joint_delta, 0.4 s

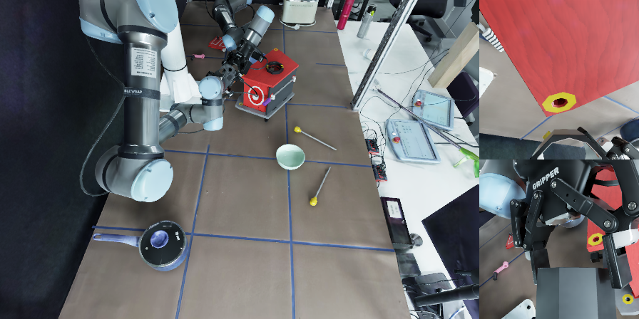R joints 25 -92 118 -17 111 42, 266 -165 245, 5 81 -59, 77 -40 -49, 66. L joints -31 -145 -83 -125 -148 -132, 293 -142 267, -48 -56 -68, 63 -76 18, 88. Camera 404 -1125 1024, -3 57 -82, 100 7 1

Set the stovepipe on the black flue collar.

R500500500500500500459 L505498504496504499500
